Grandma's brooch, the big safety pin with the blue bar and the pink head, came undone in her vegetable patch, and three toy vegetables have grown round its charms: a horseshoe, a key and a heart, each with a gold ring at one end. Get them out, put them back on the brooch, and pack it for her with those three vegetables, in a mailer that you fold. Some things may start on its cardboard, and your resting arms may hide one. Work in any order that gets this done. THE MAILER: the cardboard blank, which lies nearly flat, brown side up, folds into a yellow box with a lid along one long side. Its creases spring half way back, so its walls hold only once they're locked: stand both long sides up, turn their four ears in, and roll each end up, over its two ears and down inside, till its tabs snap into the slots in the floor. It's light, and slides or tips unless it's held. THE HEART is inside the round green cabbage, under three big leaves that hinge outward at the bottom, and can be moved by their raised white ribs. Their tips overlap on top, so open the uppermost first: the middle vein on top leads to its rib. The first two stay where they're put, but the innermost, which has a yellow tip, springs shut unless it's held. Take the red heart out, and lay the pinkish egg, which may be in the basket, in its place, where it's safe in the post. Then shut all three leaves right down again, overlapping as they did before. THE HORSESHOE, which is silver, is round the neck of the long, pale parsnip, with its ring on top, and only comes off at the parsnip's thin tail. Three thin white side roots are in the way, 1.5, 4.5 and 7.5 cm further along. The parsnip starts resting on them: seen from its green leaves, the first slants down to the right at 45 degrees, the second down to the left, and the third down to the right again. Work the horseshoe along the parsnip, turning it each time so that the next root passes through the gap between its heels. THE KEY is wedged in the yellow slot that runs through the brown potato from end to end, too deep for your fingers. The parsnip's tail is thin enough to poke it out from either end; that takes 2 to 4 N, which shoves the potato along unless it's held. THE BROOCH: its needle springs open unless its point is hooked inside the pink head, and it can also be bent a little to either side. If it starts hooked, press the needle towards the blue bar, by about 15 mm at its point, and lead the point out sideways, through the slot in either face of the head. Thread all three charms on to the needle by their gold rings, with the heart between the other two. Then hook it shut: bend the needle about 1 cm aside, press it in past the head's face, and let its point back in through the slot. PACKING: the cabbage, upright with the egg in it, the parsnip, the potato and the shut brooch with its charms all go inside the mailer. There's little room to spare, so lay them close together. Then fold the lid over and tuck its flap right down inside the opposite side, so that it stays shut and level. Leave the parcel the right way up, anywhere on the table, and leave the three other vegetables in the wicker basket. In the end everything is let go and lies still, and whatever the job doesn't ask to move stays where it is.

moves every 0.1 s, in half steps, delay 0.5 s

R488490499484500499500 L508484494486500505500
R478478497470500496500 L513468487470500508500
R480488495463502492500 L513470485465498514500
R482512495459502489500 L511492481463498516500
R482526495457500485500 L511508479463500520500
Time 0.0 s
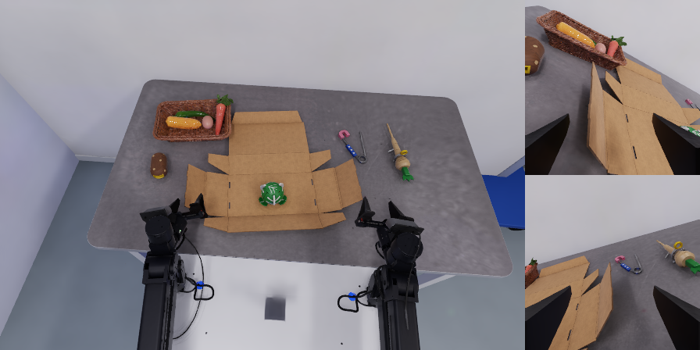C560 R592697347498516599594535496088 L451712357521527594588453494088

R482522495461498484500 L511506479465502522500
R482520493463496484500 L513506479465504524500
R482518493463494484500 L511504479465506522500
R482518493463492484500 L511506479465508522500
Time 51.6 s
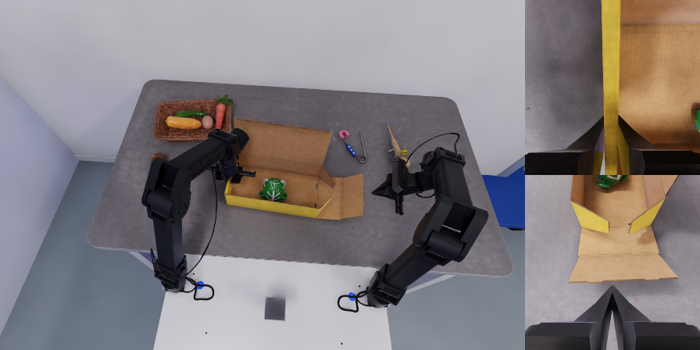C560 R592710356442580515526500597000 L480734376500600504598501482008

R521528477491496485500 L500508492
R519526479491496485500 L500510492
R519518481491496487500 L500508492
R517514483491496489500 L500508492
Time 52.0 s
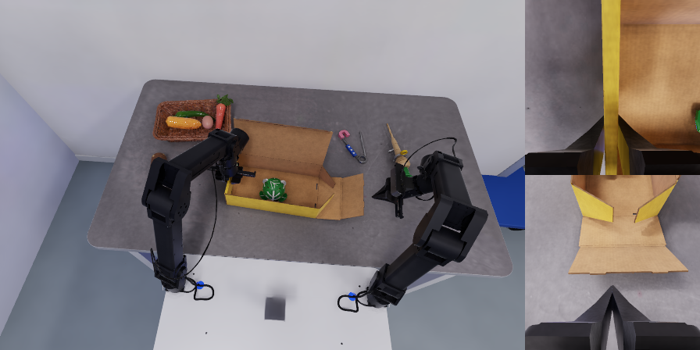C560 R593714354445582514524500597000 L480734376500600504598501482008

R515512481491498489500 L500508492
R515512481491498489500 L500510492
R515512481491498489500 L500508492
R515512483491498491500 L500508492
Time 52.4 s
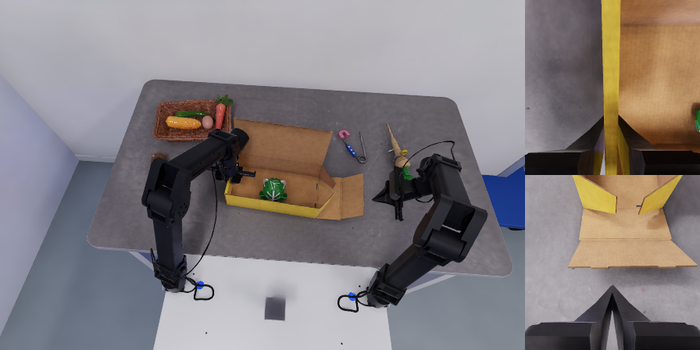C560 R594717354447584513523499597000 L480734376500600504598501482008

R515514483491498491500 L500510492
R513512483491498491500 L500508492
R513512483489498491500 L500508492
R513512481489498491500 L500510492
R513512481489498491500 L500508492
R513512481489498491500 L500508492
R513512481489498491500 L500510492
R513512481489498491500 L500508492
R511510485494498492500 L500508492
R507508492496500494500 L500508492
R504504494 L500508492
R502504496 L500508492
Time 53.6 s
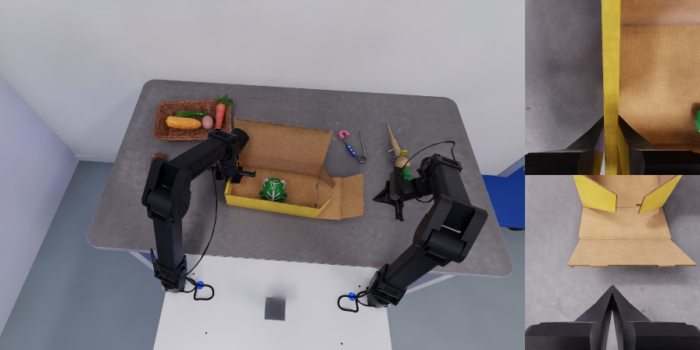C560 R594717353448584513522499597000 L480734376500600504598501482008

R502502498 L500508492
L500508492
L500508492
L500508492
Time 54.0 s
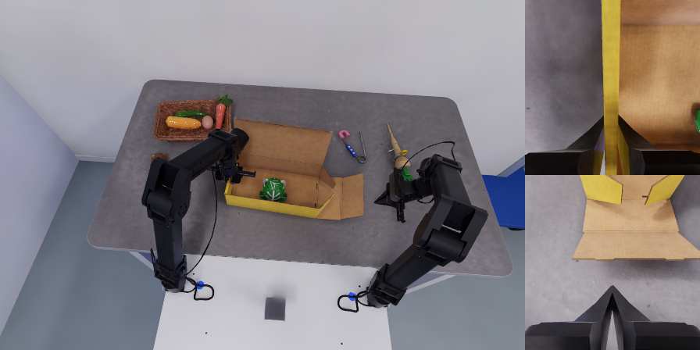C560 R595718352450586510522501598000 L480734376500600504598501482008

L500510492
L500508492
L500508492
L500508492
R498528504503500512500 L498510492
R495556508503500524500 L500510492
R493572512506500532500 L500508492
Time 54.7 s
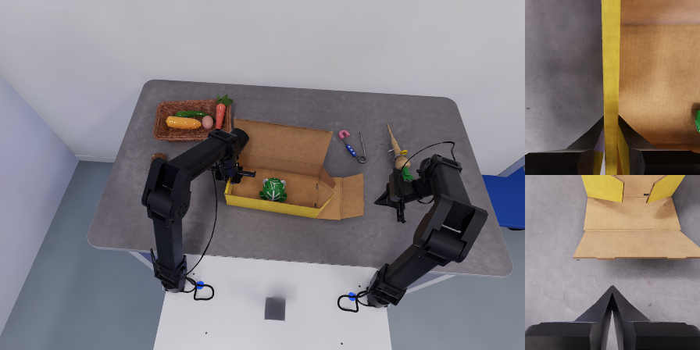C560 R596719351451587510522502598000 L480734376500600504598501482008

R491570517510498533500 L500508492
R475544518510500525500 L500510492
R459522515507500516500 L500508492
R449508513507500512500 L500508492
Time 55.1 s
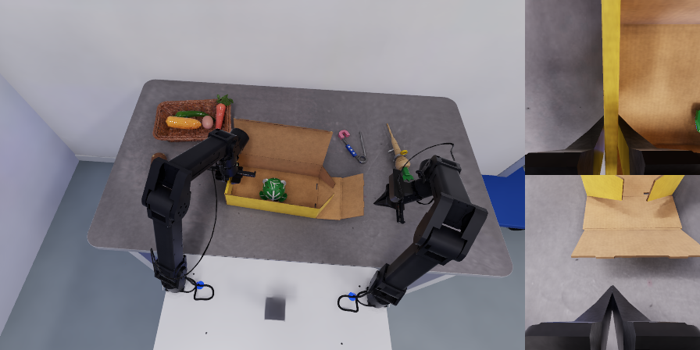C560 R596722352448585509522503597000 L480734376500600504598501482008

R449510511505502512500 L500510492
R457476511502502506500 L500508492
R463444510 L500508492
R456430509498502496500 L498508492
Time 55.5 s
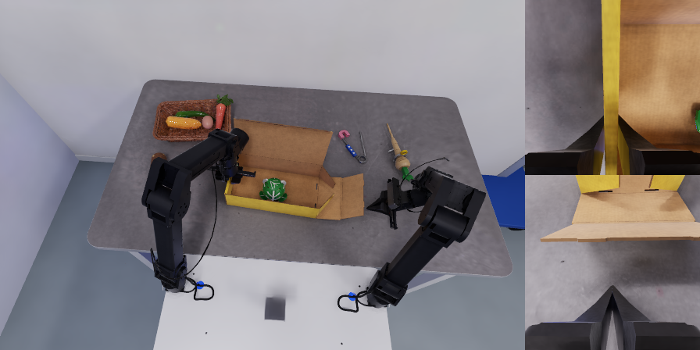C560 R593733353435575511521504598000 L480734376500600504598501482008

R448438505494502494500 L500508492
R440456506493504490500 L500508492
R434472508493504490500 L500508492
R441504512489510487500 L500510492
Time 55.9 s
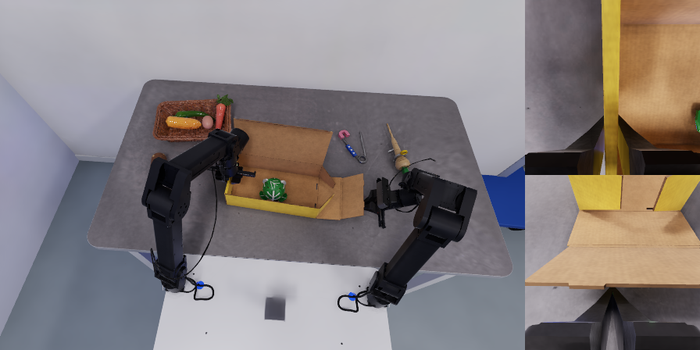C560 R584732355432573513520502598000 L480734376500600504598501482008

R451530511485516483500 L500508492
R459532511481526481500 L500508492
R459520513479530483500 L500508492
R469504512479534487500 L500508492
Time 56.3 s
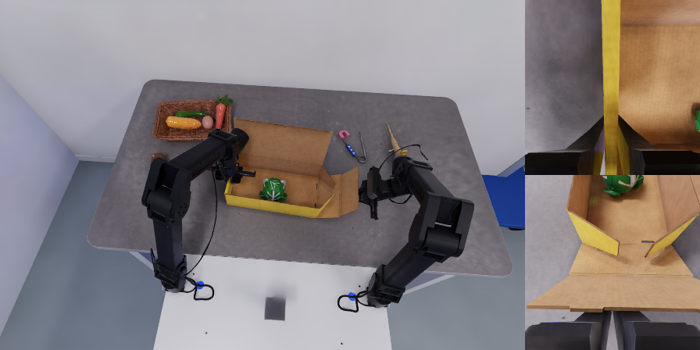C560 R574721357437576512520501598000 L480734376500600504598501482008

R477496509479536489500 L500508492
R481492509479538491500 L500508492
R482490507479536491500 L500508492
R484490507481536489500 L500508492
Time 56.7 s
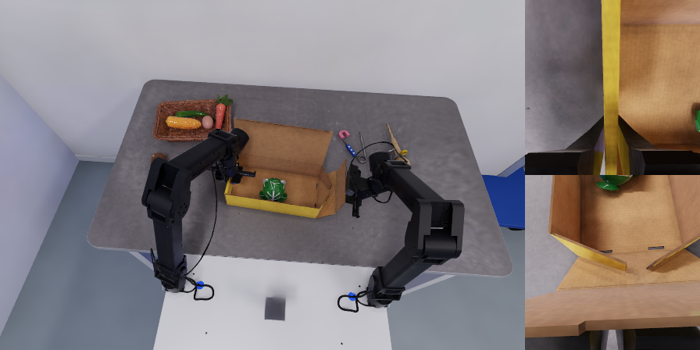C560 R565726358449585509530508595000 L480734376500600504598501482008

R484492507483538487500 L500508492
R486494507485538487500 L500508492
R490494507485540489500 L500508492
R490492507485540487500 L500508492
